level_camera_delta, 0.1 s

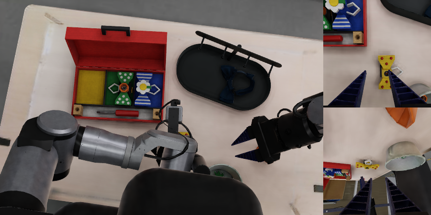R 207 1106 88, -61 78 -17, 29 2 -96, 31. L 33 1139 118, 1 95 32, 100 0 -3, 49. Camera 1222, 0 98 18, 100 0 0

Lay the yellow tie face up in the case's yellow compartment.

R500500500500500500499 L511500483504501500492
